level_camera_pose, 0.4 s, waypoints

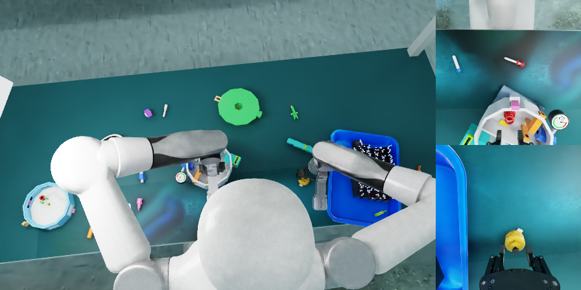R 320 1209 333, -1 100 1, -100 -1 1, 40. L -33 1113 328, 1 100 0, -100 1 -10, 29. Camera 1260, -1 93 36, 100 1 0
R580802333499600501400499501040 L492778332501600500400501490029

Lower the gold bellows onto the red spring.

R580805333499600501400499501035 L492778332500600500400500490029
